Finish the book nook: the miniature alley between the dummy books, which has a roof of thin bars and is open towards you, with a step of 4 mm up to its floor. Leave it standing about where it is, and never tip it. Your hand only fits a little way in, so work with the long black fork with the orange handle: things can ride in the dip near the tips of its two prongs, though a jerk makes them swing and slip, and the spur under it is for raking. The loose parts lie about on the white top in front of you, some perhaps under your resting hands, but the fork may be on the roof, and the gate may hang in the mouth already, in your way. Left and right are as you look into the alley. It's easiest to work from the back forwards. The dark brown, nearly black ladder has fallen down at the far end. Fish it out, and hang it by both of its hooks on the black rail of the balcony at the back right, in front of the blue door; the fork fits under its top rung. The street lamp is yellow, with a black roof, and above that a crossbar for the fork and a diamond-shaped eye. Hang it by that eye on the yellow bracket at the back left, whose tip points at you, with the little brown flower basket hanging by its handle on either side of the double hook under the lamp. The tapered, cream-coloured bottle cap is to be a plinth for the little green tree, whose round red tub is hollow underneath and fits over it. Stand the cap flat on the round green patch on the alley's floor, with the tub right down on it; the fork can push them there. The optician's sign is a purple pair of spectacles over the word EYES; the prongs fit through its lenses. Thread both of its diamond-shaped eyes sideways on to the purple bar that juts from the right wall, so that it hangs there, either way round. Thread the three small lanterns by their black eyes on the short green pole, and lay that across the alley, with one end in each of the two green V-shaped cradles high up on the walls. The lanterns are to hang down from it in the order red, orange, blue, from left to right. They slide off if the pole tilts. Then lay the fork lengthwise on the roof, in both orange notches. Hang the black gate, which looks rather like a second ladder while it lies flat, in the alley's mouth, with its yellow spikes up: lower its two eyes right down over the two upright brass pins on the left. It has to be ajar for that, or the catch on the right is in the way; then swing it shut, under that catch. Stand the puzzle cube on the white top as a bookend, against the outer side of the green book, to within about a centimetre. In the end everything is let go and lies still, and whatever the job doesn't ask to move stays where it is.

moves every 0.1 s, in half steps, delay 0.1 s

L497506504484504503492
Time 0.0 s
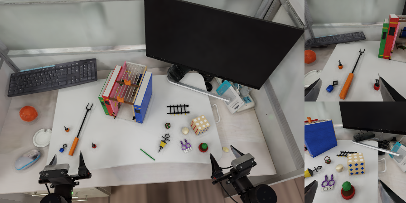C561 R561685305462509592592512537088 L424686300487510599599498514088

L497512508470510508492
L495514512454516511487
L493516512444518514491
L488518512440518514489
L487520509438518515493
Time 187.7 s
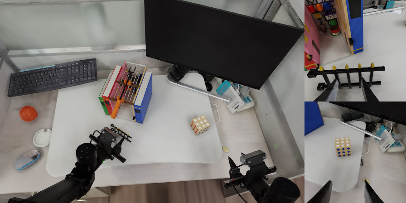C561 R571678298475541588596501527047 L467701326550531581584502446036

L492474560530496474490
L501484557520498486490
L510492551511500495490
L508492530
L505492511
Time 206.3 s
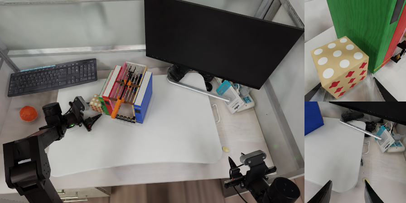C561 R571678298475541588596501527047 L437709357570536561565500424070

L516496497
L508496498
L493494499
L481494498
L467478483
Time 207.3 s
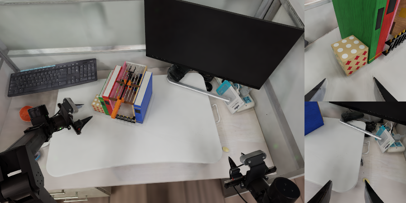C561 R571678298475541588596501527047 L427700350570537561566501425070

L495480489
L502488495
L505492497
L505492497
L505492497
L505492497
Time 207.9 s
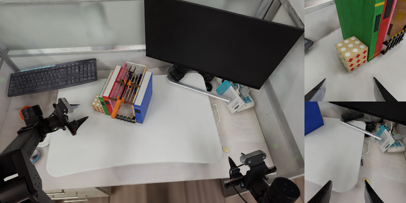C561 R571678298475541588596501527047 L426698349570537561566501425070

L504494498
L502496499
hold
hold
hold
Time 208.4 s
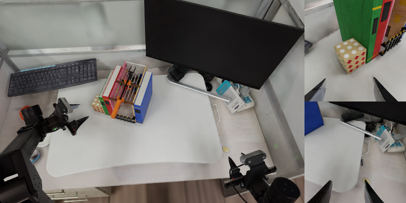C561 R571678298475541588596501527047 L426697349571536561565500424070

hold
hold
hold
hold
hold
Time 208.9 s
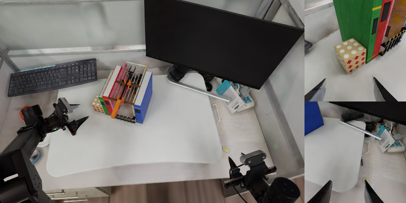C561 R571678298475541588596501527047 L426697349571536561565500424070

hold
hold
hold
hold
hold
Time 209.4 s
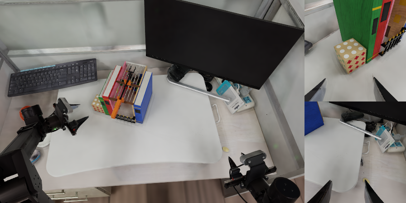C561 R571678298475541588596501527047 L426697349571536561565500424070

done
